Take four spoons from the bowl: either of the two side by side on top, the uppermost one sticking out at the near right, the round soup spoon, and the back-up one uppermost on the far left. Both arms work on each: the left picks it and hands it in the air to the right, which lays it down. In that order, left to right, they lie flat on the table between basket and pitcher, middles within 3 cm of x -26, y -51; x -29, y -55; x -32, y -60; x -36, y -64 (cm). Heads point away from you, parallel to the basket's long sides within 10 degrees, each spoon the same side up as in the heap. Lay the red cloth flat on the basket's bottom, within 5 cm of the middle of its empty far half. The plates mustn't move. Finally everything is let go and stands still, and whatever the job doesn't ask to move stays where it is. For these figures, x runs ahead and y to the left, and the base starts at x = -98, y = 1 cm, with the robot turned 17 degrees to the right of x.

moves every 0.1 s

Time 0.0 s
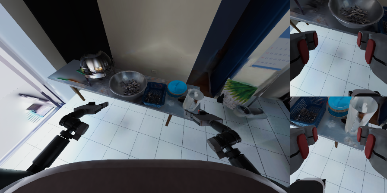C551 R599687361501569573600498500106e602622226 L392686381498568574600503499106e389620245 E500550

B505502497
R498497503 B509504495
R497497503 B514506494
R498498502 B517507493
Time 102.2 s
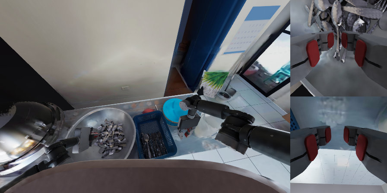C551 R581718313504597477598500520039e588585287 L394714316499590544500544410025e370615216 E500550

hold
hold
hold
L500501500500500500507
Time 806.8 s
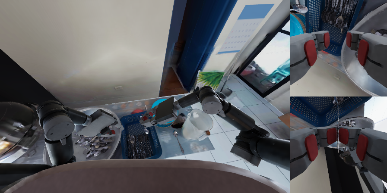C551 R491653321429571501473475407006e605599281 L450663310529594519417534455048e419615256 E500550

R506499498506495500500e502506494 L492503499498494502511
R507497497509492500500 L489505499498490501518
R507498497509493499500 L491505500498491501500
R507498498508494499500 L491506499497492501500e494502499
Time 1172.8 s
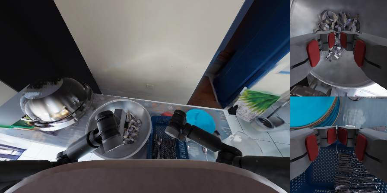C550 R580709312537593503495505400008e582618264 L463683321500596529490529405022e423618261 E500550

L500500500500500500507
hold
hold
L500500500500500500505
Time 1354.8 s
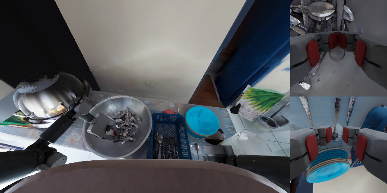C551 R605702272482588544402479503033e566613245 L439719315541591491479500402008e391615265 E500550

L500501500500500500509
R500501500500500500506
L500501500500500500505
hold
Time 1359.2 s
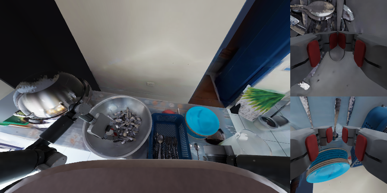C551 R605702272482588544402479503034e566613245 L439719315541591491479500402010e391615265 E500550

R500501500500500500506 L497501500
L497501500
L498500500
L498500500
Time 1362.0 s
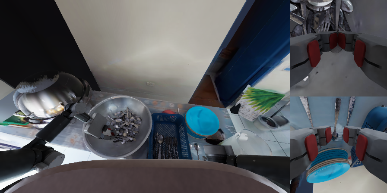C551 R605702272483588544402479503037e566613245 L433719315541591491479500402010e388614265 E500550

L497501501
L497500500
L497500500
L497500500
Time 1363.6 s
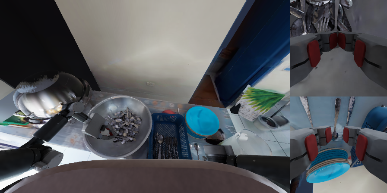C551 R605702272482588544402479503036e566613245 L430719315541591491479500402010e386614266 E500550

L497501500
L497501500
R500500500500500500505
L498500500
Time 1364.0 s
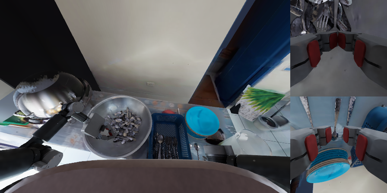C551 R605702272482588544402479503033e566613245 L429719315541591491479500402010e386614266 E500550

L498500500
L498500500
R500500500500500500506 L497500500
L497501500
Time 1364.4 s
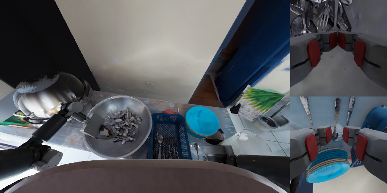C551 R605702272482588544402479503032e566613245 L428719315541591491479500402010e385613266 E500550

L497501500
R500501499500500500507
hold
hold
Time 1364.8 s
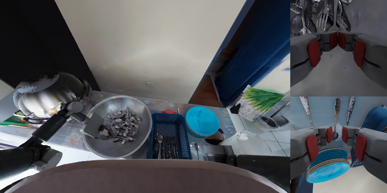C551 R605702272482588544402479503033e566613245 L427719315541591491479500402010e385613266 E500550

hold
hold
hold
hold
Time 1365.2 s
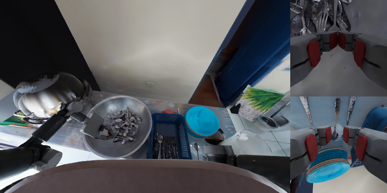C551 R605702272482588544402479503036e566613245 L427719315541591491479500402010e385613266 E500550

hold
hold
hold
R500500500500500500505
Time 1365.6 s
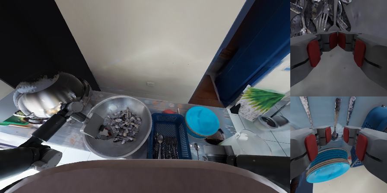C551 R605702272482588544402479503036e566613245 L427719315541591491479500402010e385613266 E500550

hold
hold
R500500501500500500506
hold
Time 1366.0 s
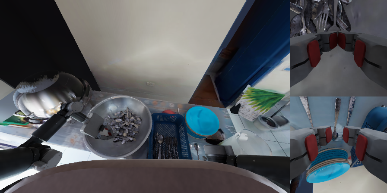C551 R605702272482588544402479503032e566613245 L427719315541591491479500402010e385613266 E500550

hold
R500501500500500500505
hold
hold
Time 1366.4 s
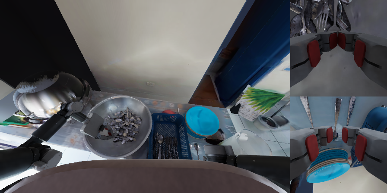C551 R605702272483588544402479503033e566613245 L427719315541591491479500402010e385613266 E500550

hold
hold
hold
hold
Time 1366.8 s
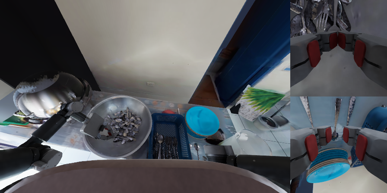C551 R605702272483588544402479503036e566613245 L427719315541591491479500402010e385613266 E500550

hold
hold
hold
R500500500500500500505
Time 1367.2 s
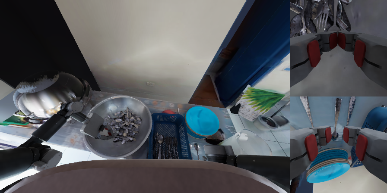C551 R605702272483588544402479503036e566613245 L427719315541591491479500402010e385613266 E500550

hold
hold
hold
hold
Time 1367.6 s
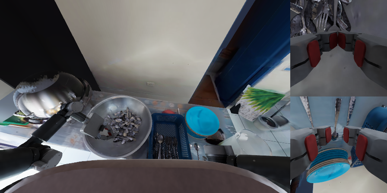C551 R605702272483588544402479503034e566613245 L427719315541591491479500402010e385613266 E500550

hold
hold
hold
hold
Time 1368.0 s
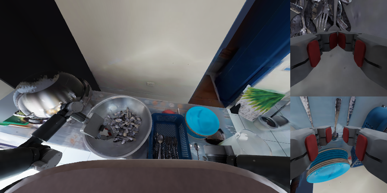C551 R605702272483588544402479503032e566613245 L427719315541591491479500402010e385613266 E500550

hold
R500500500500500500505
hold
hold
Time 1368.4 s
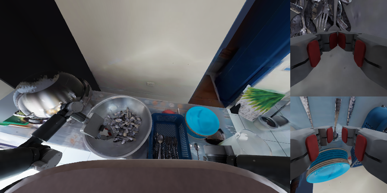C551 R605702272482588544402479503028e566613245 L427719315541591491479500402010e385613266 E500550

R500501500500500500506
hold
hold
hold
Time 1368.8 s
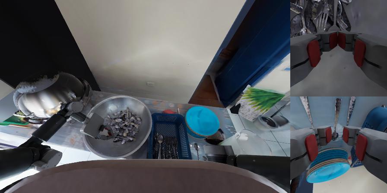C551 R605702272483588544402479503035e566613245 L427719315541591491479500402010e385613266 E500550

hold
hold
hold
R500500500500500500507
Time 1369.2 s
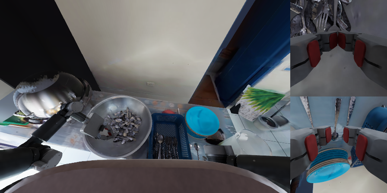C551 R605702272483588544402479503036e566613245 L427719315541591491479500402010e385613266 E500550

hold
hold
hold
hold
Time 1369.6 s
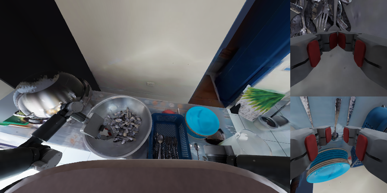C551 R605702272483588544402479503037e566613245 L427719315541591491479500402010e385613266 E500550

hold
hold
R500500500500500500505
hold
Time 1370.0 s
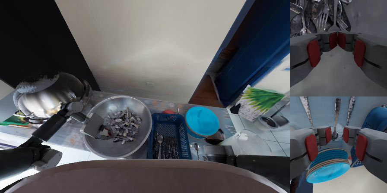C551 R605702272482588544402479503036e566613245 L427719315541591491479500402010e385613266 E500550

hold
hold
hold
hold
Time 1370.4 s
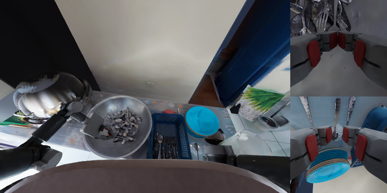C551 R605702272482588544402479503033e566613245 L427719315541591491479500402010e385613266 E500550

hold
hold
hold
L500498501
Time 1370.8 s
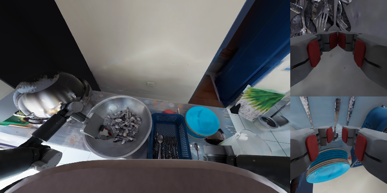C551 R605702272482588544402479503033e566613245 L427719315541591491479500402010e385613266 E500550

R500501500500500500505 L500496501
L502498500
L504500500
L504501501
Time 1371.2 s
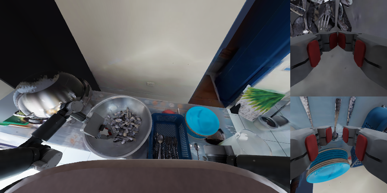C551 R605702272482588544402479503035e566613245 L428718316542591491479500402010e385613266 E500550

L504501501
L503500500
L503500500
R500500500500500500506 L503501501
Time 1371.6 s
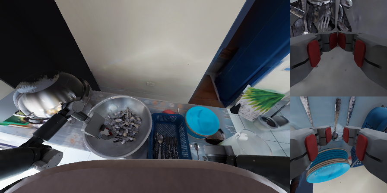C551 R605702272483588544402479503035e566613245 L429718316541591491479500402010e386613266 E500550

L503501501
L503500501
R500500500500500500505 L502501500
hold
